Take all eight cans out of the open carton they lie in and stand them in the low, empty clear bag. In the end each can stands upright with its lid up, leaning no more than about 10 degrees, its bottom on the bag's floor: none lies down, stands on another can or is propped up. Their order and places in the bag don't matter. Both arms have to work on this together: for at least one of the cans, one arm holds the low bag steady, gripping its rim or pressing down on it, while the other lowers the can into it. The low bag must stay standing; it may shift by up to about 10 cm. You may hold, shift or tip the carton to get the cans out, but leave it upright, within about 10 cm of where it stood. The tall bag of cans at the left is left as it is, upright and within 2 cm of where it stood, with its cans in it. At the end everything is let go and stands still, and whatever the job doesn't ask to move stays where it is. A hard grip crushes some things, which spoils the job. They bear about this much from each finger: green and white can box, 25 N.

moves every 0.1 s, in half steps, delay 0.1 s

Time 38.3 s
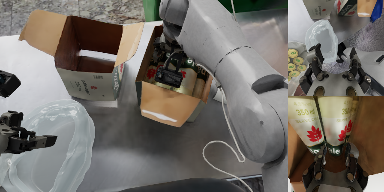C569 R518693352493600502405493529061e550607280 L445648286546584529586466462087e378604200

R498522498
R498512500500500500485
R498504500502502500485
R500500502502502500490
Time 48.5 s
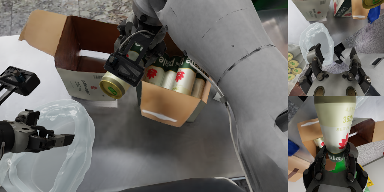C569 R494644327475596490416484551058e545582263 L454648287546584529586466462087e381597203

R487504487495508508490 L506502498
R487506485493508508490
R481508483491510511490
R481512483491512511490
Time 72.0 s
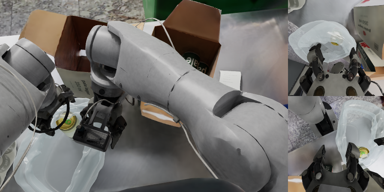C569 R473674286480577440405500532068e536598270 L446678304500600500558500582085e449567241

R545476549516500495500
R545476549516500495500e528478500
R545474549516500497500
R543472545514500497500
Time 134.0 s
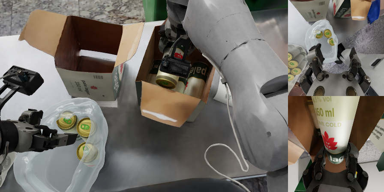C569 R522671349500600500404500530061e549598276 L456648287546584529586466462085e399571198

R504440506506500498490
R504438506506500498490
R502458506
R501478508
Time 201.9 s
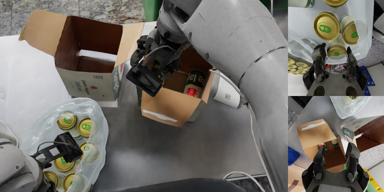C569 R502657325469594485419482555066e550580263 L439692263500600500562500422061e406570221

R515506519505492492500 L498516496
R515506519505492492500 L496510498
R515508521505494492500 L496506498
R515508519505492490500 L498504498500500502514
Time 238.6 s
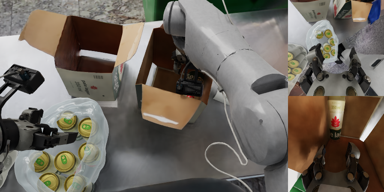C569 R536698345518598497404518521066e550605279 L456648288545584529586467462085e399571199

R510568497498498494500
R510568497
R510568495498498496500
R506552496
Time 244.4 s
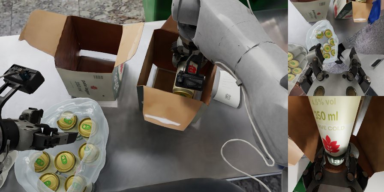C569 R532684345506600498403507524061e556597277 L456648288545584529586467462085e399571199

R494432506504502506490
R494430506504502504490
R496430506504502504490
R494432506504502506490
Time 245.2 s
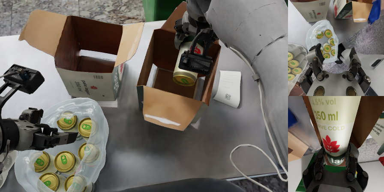C569 R531663346500600500404500527061e557589272 L456648288545584529586467462085e399571199

R496496500
R498496500
R498494502
R498496502
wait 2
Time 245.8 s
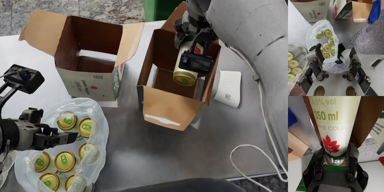C569 R531662346500600500404500527061e557589272 L456648288545584529586467462085e399571199

hold
R473494484495508508490
R450488468489516517490
R440486462487516521490
R442488464487518521490
R444486466485520521490
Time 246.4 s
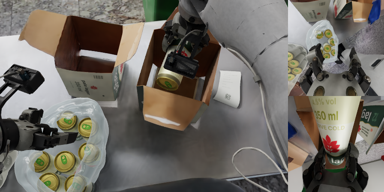C569 R519660339486599492409490539061e557588271 L456648288545584529586467462085e399571199

R444486466487518521490
R444488464487518521490e499486490
R444488462485520521490e497484488
R448494466487520517490
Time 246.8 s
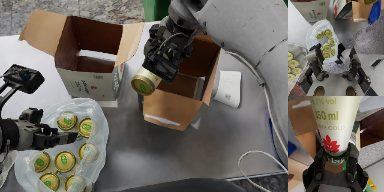C569 R508657333470594486416481552061e558586270 L456648288545584529586467462085e399571199

R446496464487518519490
R445498460484520523490
R444498462482520523490e493482483
R447502460482520523490e481482481
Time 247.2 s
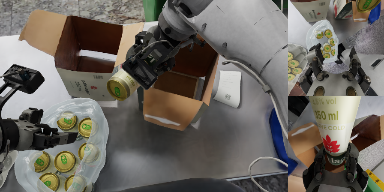C569 R496656325454587482429475566061e560583268 L456648288545584529586467462085e399571199

R450510464487520519490
R448512462485520519490
R446512462483522521490
R445512460483522521490
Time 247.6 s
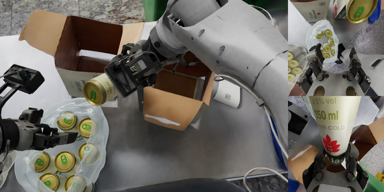C569 R484657318437575482445473579061e557580265 L456648288545584529586467462085e399571199

R447514460483520521490
R447512460484520523490
R447514460482520523490
R447514456483518519490
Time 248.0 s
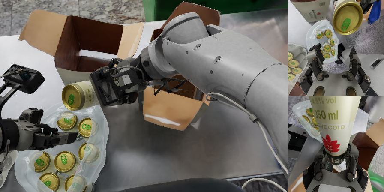C569 R472659311422561485463474589061e556579263 L456648288545584529586467462085e399571199

R451516455485516517490e508504507
R463520451491510511490e514504507
R475516454493506510490
R483514463494504506490
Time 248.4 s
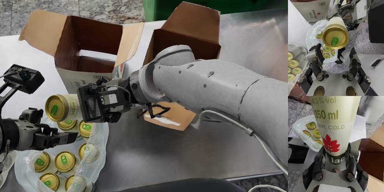C569 R463663302415552490475478594061e556579263 L456648288545584529586467462085e399571199

R490512469
R494510474
R495508480
R495504484
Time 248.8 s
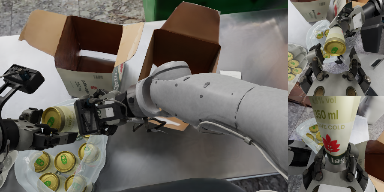C569 R461665297414550490476479595061e555578263 L456648288545584529586467462085e399571199

R495504486
R495504486
R495504488
R497504488
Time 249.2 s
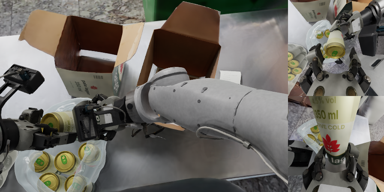C569 R460666294414550490476480595061e554578262 L456648288545584529586467462085e399571199

R497504490
R498502494
Re508502505
hold
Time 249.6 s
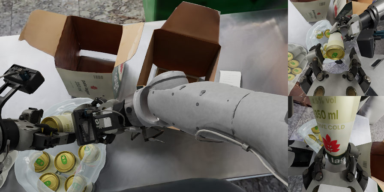C569 R460667293414551490476480595061e554578262 L456648288545584529586467462085e399571199

hold
hold
hold
L498504502500500498460
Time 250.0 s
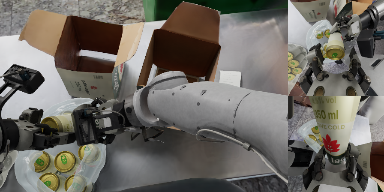C569 R460667293414550489476480595061e555578262 L456648288545584529586467462085e399571199

L494508502500500498460
L494508502500500500460
L500504500500500500472
L500502500500500500472
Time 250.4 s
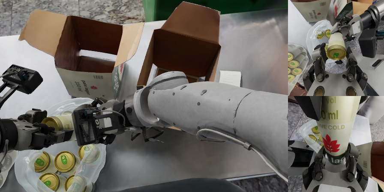C569 R460667293414550489476480595061e555578262 L455648288546584530586466462061e398572199

L500502500498500500472
R498498500500500500518
R498498500500500500518
R498498500500500500514
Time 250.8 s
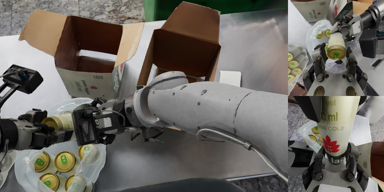C569 R460667293414550489477480595069e555578262 L455649288546584529586466462061e398572199

R504506500
R504506500
R504504500
hold
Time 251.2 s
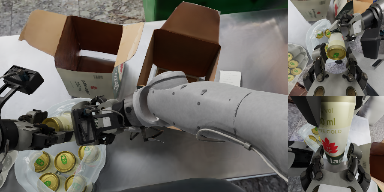C569 R460666293414550489477480595077e555578262 L455649288546584529586466462061e398572199

R508494501 L492500503
R514486501 L482500505500500502490
R516480503 L476504504491498511490
R516478503 L476506504485496521490
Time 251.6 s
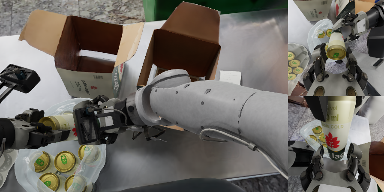C569 R461665293414550489477480595077e556577261 L453649288544585528587467463061e399571200

R516478503 L478508506484496527490
R518478503 L478508506482496527490
R518480503 L476508506480496529490
R518480505502498500500 L476508506480496529490
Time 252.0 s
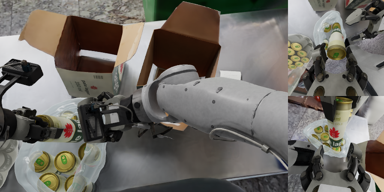C569 R465661293414550489476480595077e560575259 L447650289526595517593479470061e408565207

R518486507504496498488e524496498 L478510504482496527490
R517488511504496496488e522498500 L478512504484496525490
R517490513504496494493 L482514505487498519490
R517496517507494492500 L486516505489498515490
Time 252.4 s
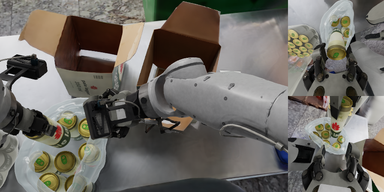C569 R468659294416553488473479594067e563574259 L443652290508600505596493474061e418561215

R519498519507492492500 L490520501491498511490
R521500519507492492500 L492522499493500508490
R519500519507492492500 L494524500
R519500519507492492500 L496526502
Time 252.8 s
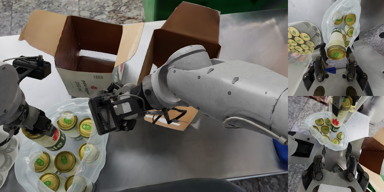C569 R473659297420558485466477591066e564574259 L441656290502600500597498475061e421561220

R519500519507492492500 L496528498
R519500519507492492500e513508509 L496528496
R519500519507492492500e513508511 L496526496
R517498517505494492500 L496528498
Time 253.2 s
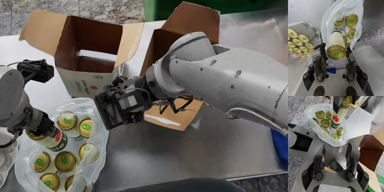C569 R478659302426565483458475587066e565575260 L441662290502600500597498475061e421562223

R517498517505492492500 L496528498
R519500519507492492500 L498528496
R519502519507492492500 L498528496
R519502517507492492500 L496528498
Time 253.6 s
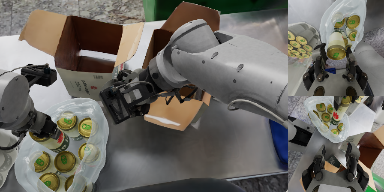C569 R481659304431570482452474584066e565576261 L441666290502600500597498475061e421563225

R519500517507492492500 L496528498
R519500517507492492500 L496528496
R517500519507494492500 L496526496
R517500517505492492500 L496526496
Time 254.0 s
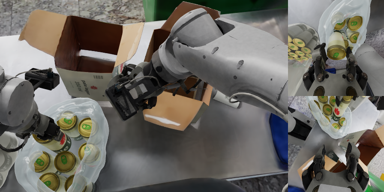C569 R485660308436575481445474580066e566577262 L441672290502600500597498475061e421564228

R519500517505492492500 L496528498
R517500517507492492500 L496528496
R519500517507492492500e484500499 L496530496
R519498519507490492500e478500498 L496530496
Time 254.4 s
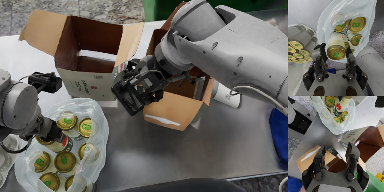C569 R490660311442579481439474575066e565578263 L441677291502600500597498475061e421566230

R523502522509490489500 L496532496
R515502517507494492500 L498526496
R515502513505494492500 L498524496
R517502513505492492500e476500498 L496526498
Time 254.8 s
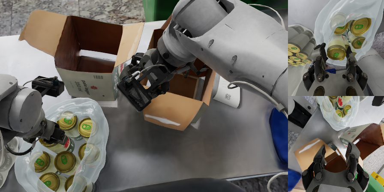C569 R494660315449584481433475570066e563578263 L441682290502600500597498475061e421568233

R507500511502494496500e468498494 L496528496
R504502504 L496528496
L496526496
L496528496
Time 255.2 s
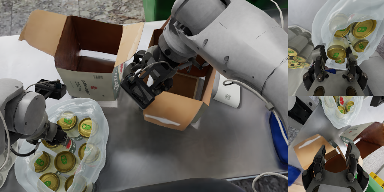C569 R496661316452585481431476568066e558578263 L441688291502600500597498475061e421570237

Re473494488 L496528496
Re467494486 L496528496
L498528496
L498528496
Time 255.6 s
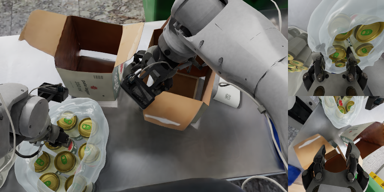C569 R496661316452586481430476567066e555577261 L441693290502600500597498475061e421572240

L496520498
Re477496490 L496512498
Re477496490 L496504500500500502514
L496502498500500502508
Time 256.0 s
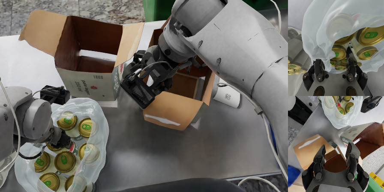C569 R495661316451585481430476568066e554577261 L441696290501600500597498475062e421573241

L498502498500500502505
L498502498
hold
hold
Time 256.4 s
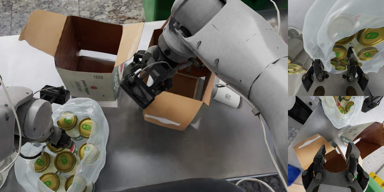C569 R496661316452585481430476567066e553577260 L441696290501600500597499475069e421573241

L498488498
L498476500
L500470502
L502476500
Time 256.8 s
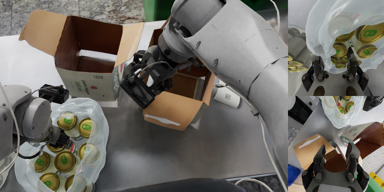C569 R495661316452585481430476567066e553577260 L441693290500600499597500475069e421572240

L502478500
Re488498495 L502476500
Re486498495 L502472500
L502472502
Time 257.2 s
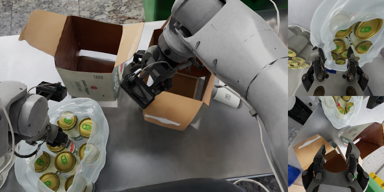C569 R495660316451585481430476568066e552577260 L441688290500600499597500475069e421570237

L502474502500500498518
L502474502500500498518
L500470502502500498511
L502468502
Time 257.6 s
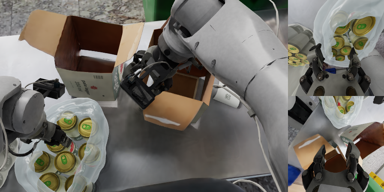C569 R495661316452585481430476567066e551577260 L441683290500600499597500475085e421568234

L502470502
L502476502
L500476502
L500476500
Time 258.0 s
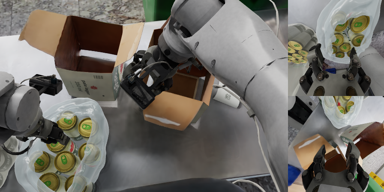C569 R495661316452585481430476567066e551577260 L441678290500600500597499475086e421566231

L502484502
L502484502
L502482502
L502480504
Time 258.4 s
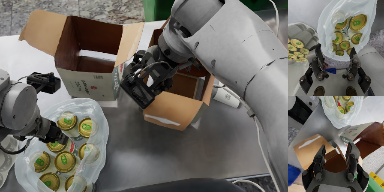C569 R495661316452585481430476567066e551577260 L441674290500600500597499475086e421565229

L502482502
L502482502
L502484502
L500488502
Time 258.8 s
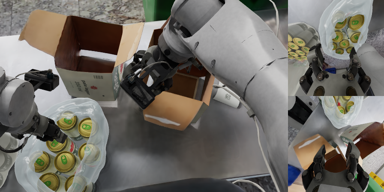C569 R495661316452585481430476567066e551577260 L441671290500600500597500475086e421564227

L500490500
L502488500
L502488500
L502488502
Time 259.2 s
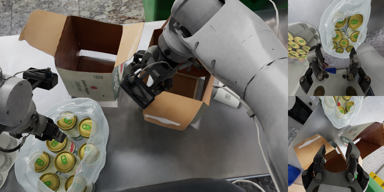C569 R495661316452585481430476567066e551577260 L441669290500600500597500475086e421564226

L500490502
L500492502
L502490500
L502490500
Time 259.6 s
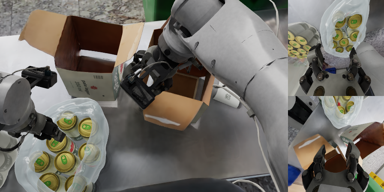C569 R495661316452585481430476567066e551577260 L441667290500600500597499475086e421563225

L502488502
L500488502
L502488502
L502492502
